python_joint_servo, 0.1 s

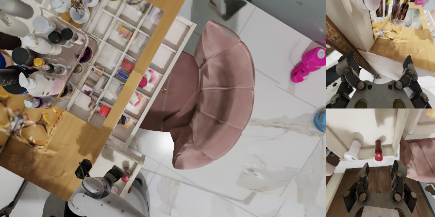R joints -17 -49 -5 -101 -25 10 87, 324 -203 182, -9 -20 -98, 83 -56 4, 65. L joints 138 -82 -91 -114 87 -5 18, 258 246 221, 96 -15 -26, -15 -99 -1, 121. Camera 722 -395 1312, -11 1 -99, 0 -100 -1
right.servo_j([-0.295, -0.851, -0.088, -1.757, -0.438, 0.169, 1.521])
right.gripper.move(0.065)
left.servo_j([2.401, -1.425, -1.581, -1.990, 1.510, -0.090, 0.320])
left.gripper.move(0.121)

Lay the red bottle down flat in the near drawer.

right.servo_j([-0.250, -0.903, -0.161, -1.711, -0.400, 0.152, 1.523])
right.gripper.move(0.063)
